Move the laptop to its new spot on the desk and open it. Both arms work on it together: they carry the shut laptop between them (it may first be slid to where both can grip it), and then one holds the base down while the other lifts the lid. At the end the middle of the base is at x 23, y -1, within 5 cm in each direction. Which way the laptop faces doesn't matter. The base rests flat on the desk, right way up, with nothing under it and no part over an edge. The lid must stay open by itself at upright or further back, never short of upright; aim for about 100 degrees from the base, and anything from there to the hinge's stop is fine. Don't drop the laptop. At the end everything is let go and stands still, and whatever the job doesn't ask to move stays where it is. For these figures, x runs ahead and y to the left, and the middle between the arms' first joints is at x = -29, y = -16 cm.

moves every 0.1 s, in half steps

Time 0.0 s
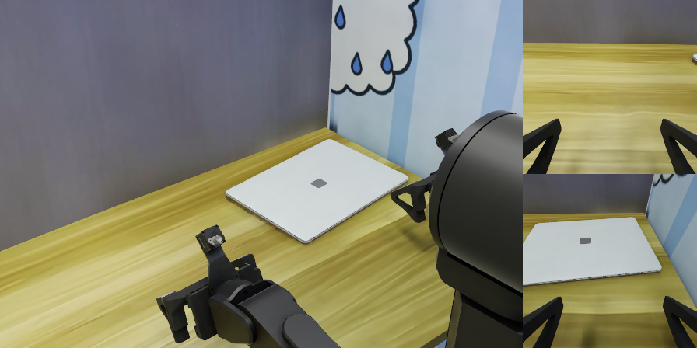C532 R569665511444538574580499560099e650662421 L476663441441536573578500563099e542662341

L510498527501504486460
L520498550499508472460
L520486573501510468460
L522484577504512468463
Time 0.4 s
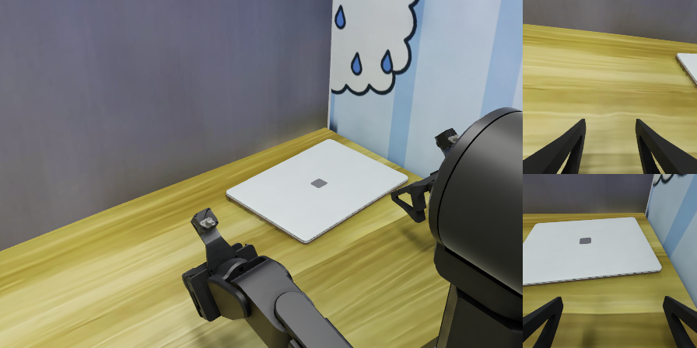C532 R569665511444538574580499560099e650662421 L480662450454547575580485558042e540662349

L523496570502510467479
L524504565498510466493
L524502568499510464500
L520500567500510467500
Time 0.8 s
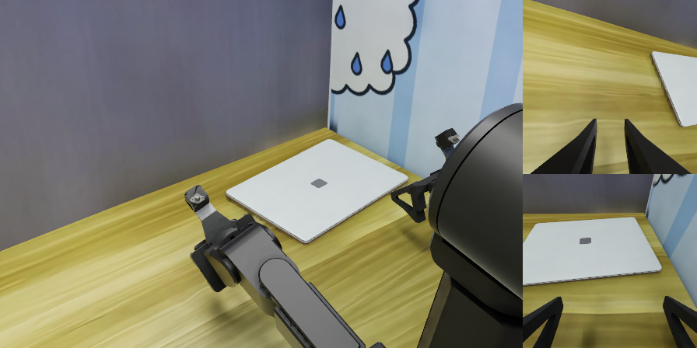C532 R569665511444538574580499560099e650662421 L486662463473556578579466552027e537662362

L519504564498510466500e465488556
L519508562499510464500e463486552
L520510560497512468500
L515512556495510466500
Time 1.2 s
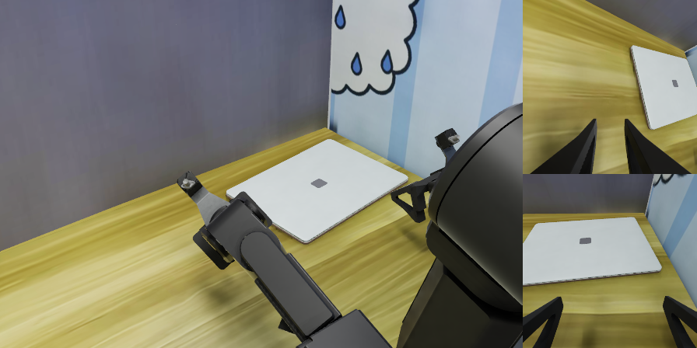C532 R569665511444538574580499560099e650662421 L491662474494561579572448545027e531659373

L520512560498510463500
L518512559499508464500e471480548
L513520550496506465500e464478541
L515526546494510468500
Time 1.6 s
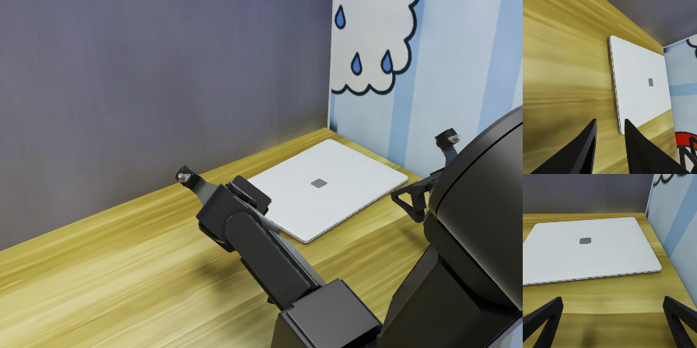C532 R569665511444538574580499560099e650662421 L496663486516559579560430540027e527656383

L511528546494510465500
L512526547495510464500
L517526548496510465500e467470540
L519530544496510465500e462470537
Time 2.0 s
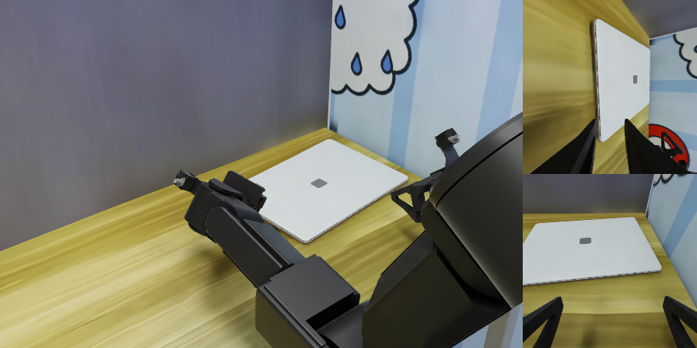C532 R569665511444538574580499560099e650662421 L501666496537552577544417535027e522651391

L507530520492506481500
L496532512492500494500
L499528514
L504526521
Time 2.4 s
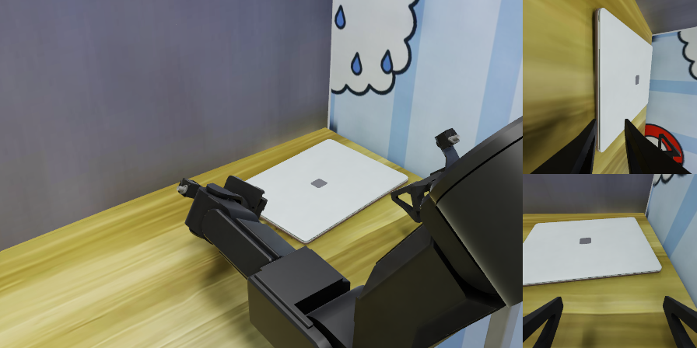C532 R569665511444538574580499560099e650662421 L501671499540552575539416537027e519648394

L504514515e480488507
L508510513e481488506
L502514507
L489518502
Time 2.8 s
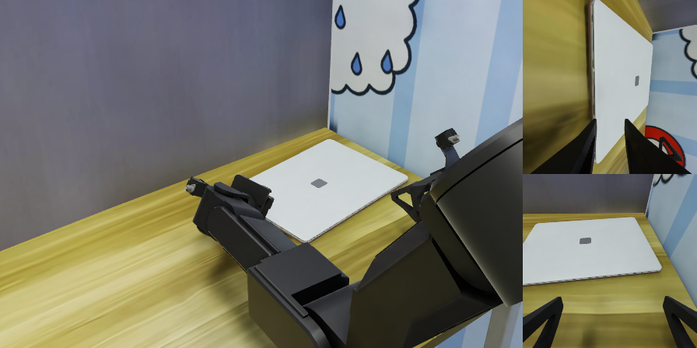C532 R569665511444538574580499560099e650662421 L504673503541551575539415536027e518647396

L492516504
L494514508
L496514509
L498510506
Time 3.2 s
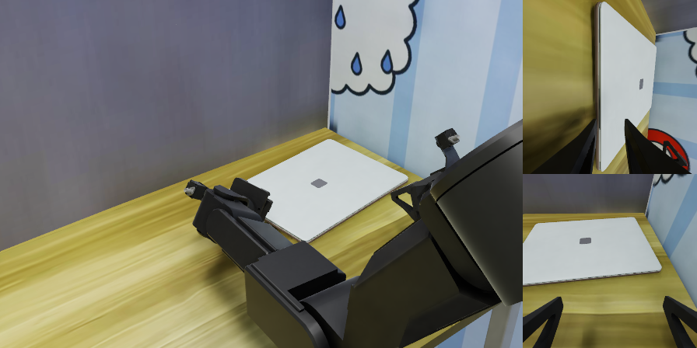C532 R569665511444538574580499560099e650662421 L504675504541552575539416537027e517646397

L499506502e484492498
Le485494496
L491506496
L480504493
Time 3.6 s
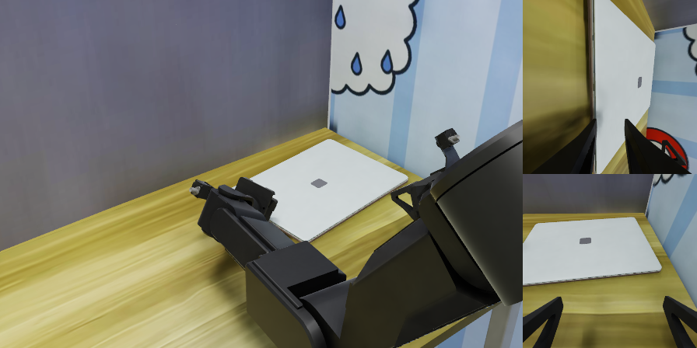C532 R569665511444538574580499560099e650662421 L506675505542552575539415536027e516645397

L482504494
L490500497
L496500499
hold
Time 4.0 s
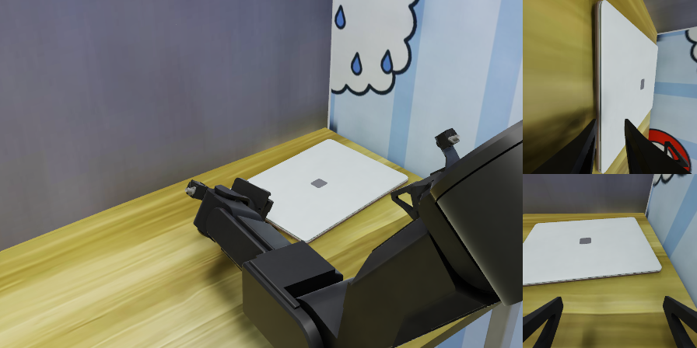C532 R569665511444538574580499560099e650662421 L504675504541552575540416537027e515645397

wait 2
L500508500500502500500
L500516503
L503518500
L508516496
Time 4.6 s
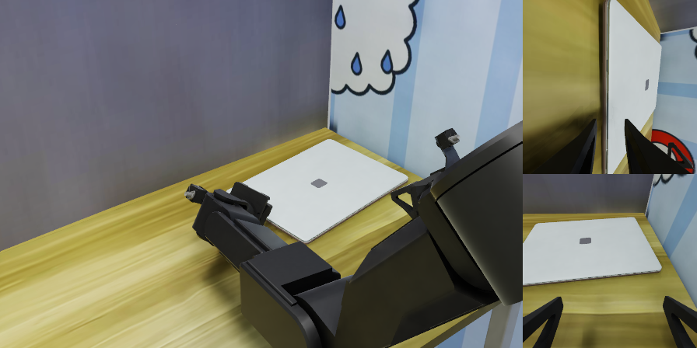C532 R569665511444538574580499560099e650662421 L504677504541553574540416537027e515644397

L508510496
L512514494
L514518491e494502491
L517520490e494504488
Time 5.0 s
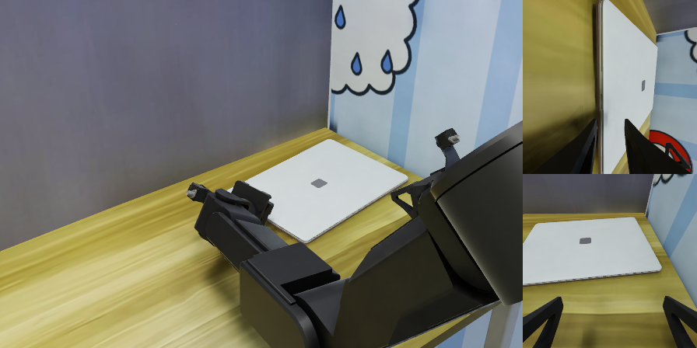C532 R569665511444538574580499560099e650662421 L505677505541551576540416536027e514644397

L515528484
L512522487
L516518489
L512514491
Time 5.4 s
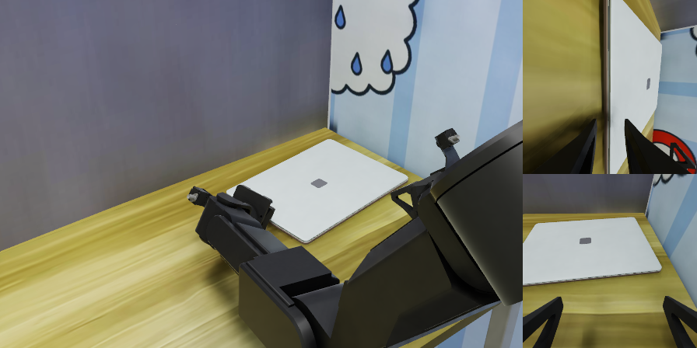C532 R569665511444538574580499560099e650662421 L505679504541552575540416536027e514644396

L512512491
L512514491
L513514492
L510512493
L509508494
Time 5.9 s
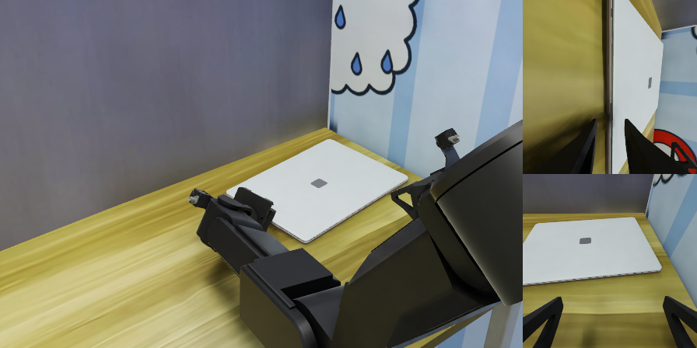C532 R569665511444538574580499560099e650662421 L505679504541552575540416536027e514645395

L508508496
L507508498
L506506499
L506506499
L504506498
L502506497
L502506497
L506502502
L508500506
L517500508
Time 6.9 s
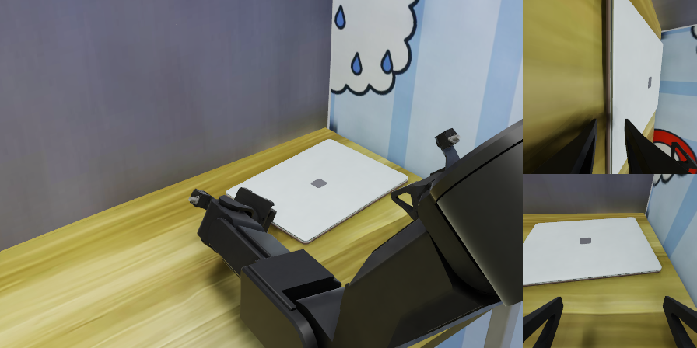C532 R569665511444538574580499560099e650662421 L505679504540552575540416536027e514645395

L526500509
L527502508
L531502508
L531502508e502500504
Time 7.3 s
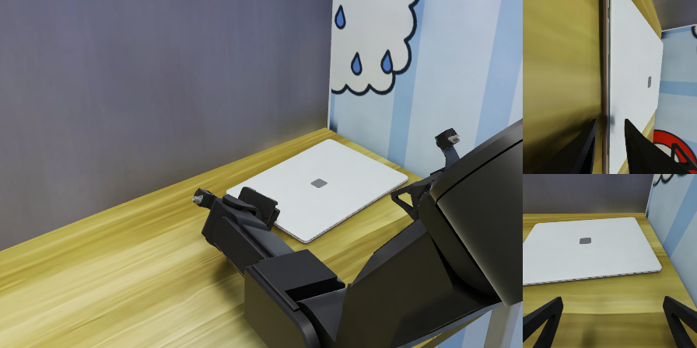C532 R569665511444538574580499560099e650662421 L507679504540552575540416537027e515645395

L532502507e500500503
L528504503
L516502502
L516502502
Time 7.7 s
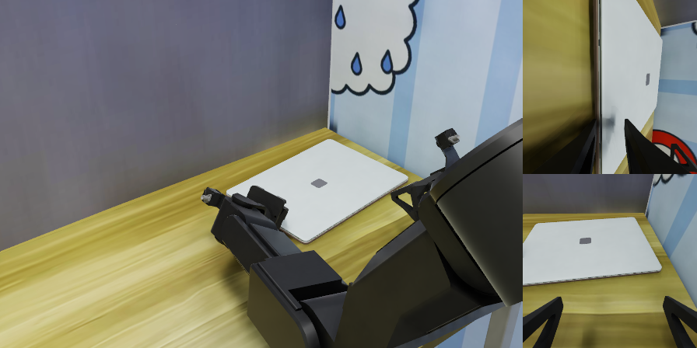C532 R569665511444538574580499560099e650662422 L510679505540552575540416537027e515645395

L516502502
L516502502
L516502502
L514502501
L514502501
L514502501
L516502502
L514502501
R484496525490500497500 L517508498500504500494
R468490549481498496500 L518514493500504500494
